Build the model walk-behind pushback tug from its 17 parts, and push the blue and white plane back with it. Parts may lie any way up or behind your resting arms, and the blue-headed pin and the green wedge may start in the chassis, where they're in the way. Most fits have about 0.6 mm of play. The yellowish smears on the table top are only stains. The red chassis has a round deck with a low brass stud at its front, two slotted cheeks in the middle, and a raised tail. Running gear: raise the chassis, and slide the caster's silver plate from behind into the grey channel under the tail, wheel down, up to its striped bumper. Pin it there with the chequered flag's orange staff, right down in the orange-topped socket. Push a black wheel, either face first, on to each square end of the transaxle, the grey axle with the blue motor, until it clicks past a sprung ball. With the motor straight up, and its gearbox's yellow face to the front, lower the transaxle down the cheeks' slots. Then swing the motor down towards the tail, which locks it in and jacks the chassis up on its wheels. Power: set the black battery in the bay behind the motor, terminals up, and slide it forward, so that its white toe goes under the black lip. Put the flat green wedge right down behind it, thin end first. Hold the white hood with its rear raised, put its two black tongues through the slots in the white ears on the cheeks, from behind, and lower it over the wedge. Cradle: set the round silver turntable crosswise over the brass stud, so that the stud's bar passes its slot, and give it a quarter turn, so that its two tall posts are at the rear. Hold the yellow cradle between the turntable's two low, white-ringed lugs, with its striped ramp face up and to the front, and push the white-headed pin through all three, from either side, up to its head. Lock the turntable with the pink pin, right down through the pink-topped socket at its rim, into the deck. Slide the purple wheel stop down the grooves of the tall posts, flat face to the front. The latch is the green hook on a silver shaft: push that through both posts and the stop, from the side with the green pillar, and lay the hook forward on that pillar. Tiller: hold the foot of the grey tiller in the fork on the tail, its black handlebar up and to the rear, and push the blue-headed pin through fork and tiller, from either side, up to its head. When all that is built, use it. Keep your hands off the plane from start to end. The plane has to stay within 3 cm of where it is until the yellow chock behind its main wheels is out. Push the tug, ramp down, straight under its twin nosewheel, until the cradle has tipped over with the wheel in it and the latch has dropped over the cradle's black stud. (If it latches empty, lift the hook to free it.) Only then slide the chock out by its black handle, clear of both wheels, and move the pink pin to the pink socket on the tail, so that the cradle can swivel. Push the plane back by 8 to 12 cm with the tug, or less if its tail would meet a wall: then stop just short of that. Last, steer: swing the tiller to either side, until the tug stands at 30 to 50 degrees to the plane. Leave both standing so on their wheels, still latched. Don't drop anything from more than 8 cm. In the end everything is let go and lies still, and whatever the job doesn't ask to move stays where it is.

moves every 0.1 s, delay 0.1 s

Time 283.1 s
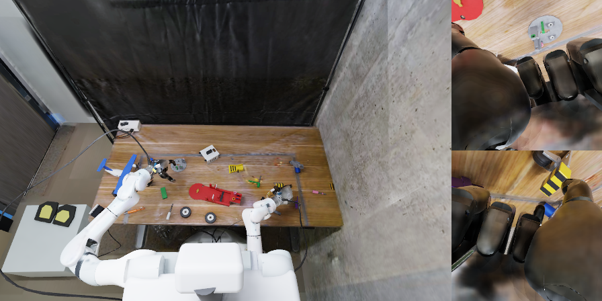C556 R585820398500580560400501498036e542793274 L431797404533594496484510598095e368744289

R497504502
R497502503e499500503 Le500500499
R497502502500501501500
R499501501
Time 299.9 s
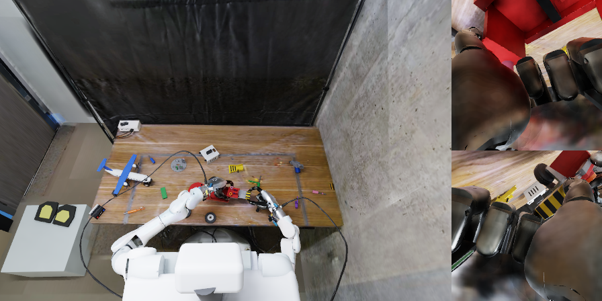C556 R538815381413544522475499403041e563789251 L511819387551585488523500597056e398777301

R495502502
R495501502500501500490
R493501502
R492502502
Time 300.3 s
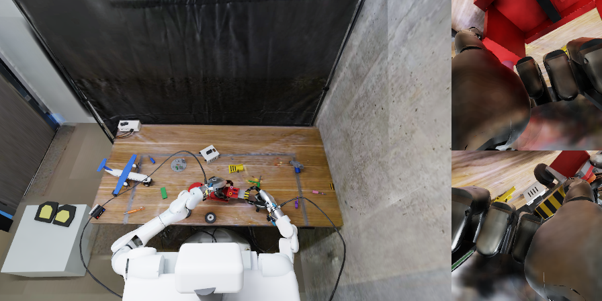C556 R536816382413544522475499403041e562789251 L510819387551585488523500597056e398777301

R495502501 L501499498
R494501501 L502499498
R493501502 L502499498
R491502502 L502499498
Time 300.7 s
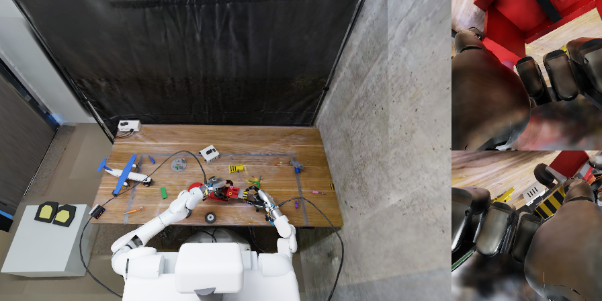C556 R534816382413544523474499403041e560789251 L510819387551585488523500597056e398777301

R493501501 L502499498
R491501501 L503498497
R489501502 L504498497
R500500500 L505497496
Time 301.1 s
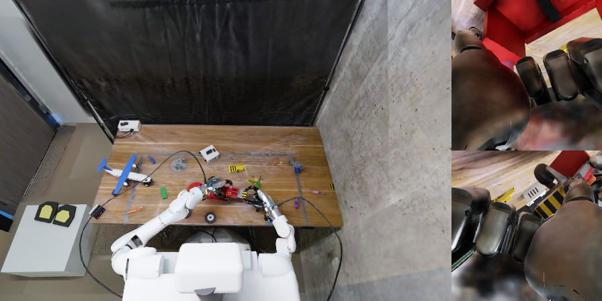C556 R533817383413544524473499404041e560789251 L509820388550586488522500597056e397777301

R500500500500500500490 L506497495
L506497496
R498501500 L504498496
R499502500 L504498496
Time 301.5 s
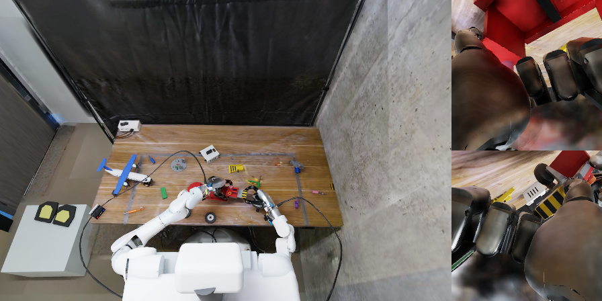C556 R533816383413544524473500404041e559789251 L510820388550586489522500597056e397777301

R500501499 L504498496
R502500498 L504498496
R503499496499499500490 L504498496
R504499496 L504498496
R503499497 L503499498
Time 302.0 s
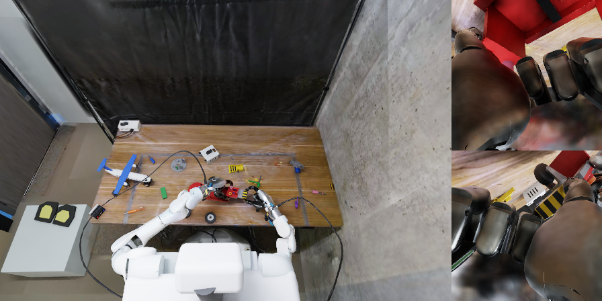C556 R534816382413544523474499403041e560789251 L510819387551585488523500597056e398777301

R501500499
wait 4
R499501501500500499490
R498501501
R497501501
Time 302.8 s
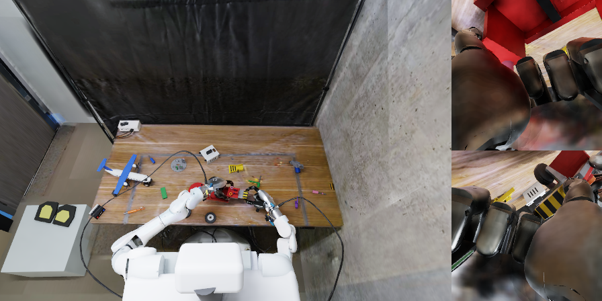C556 R534816382413545523474499403041e560789251 L511819387551585488524500597056e398777301

R498501502
R498500502
R499501502
hold
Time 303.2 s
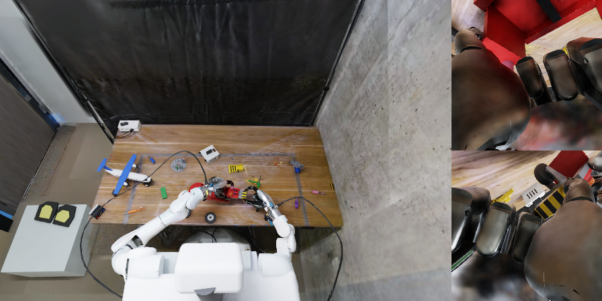C556 R533816382414545522475499403041e560789251 L511819387551585488524500597056e398778301

R500501501
R500501500
R500501500
R500500500
R499500500
R499499500
R500499501
R500499501
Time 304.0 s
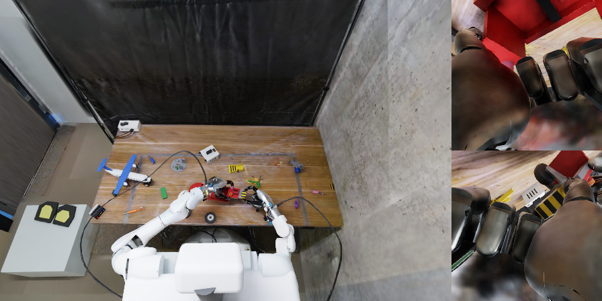C556 R532816382414545523474499403041e559789251 L511819387551585488524500597056e398778301

R500500501
R500500502
R499500501
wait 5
R497501501
R494502501
R494501501
R495501501
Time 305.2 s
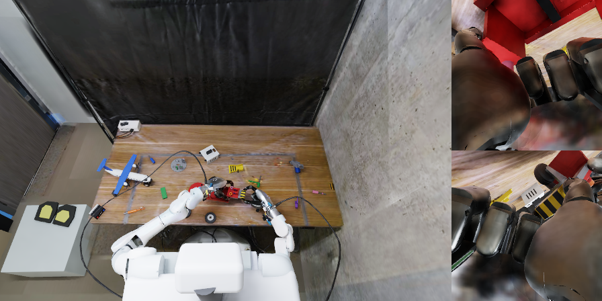C556 R531816383414545523474499403041e559789251 L511819387551585488523500597056e398777301

R493502502
R494501501
R494501501
R494501501
